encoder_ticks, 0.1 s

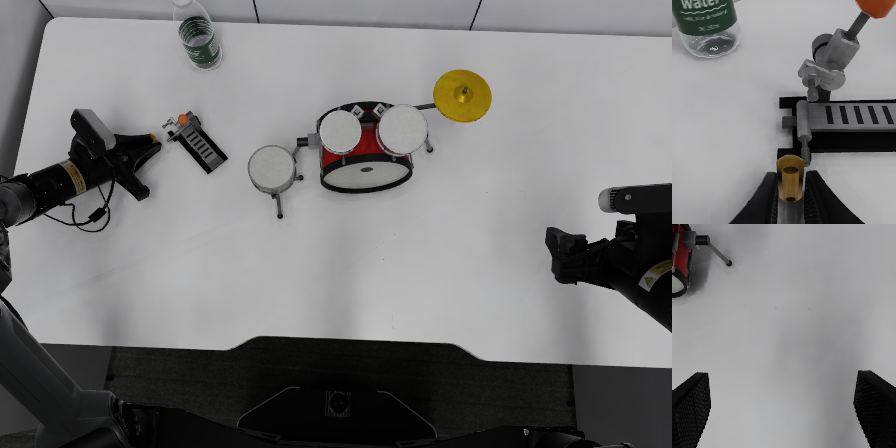R joints 10 60 -55 0 55 0, 268 -265 274, 56 11 -82, 16 -99 -2, 76. L joints 28 131 -66 89 -58 -30, 453 358 24, 64 -59 -49, -69 -72 -3, 12. Camera 100 16 864, 27 2 -96, 6 -100 0
2162,2733,1422,2049,2674,2048,76,2363,3539,1292,3058,1393,1709,12

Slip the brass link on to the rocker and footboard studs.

2162,2733,1422,2049,2674,2048,75,2361,3542,1289,3059,1370,1701,0
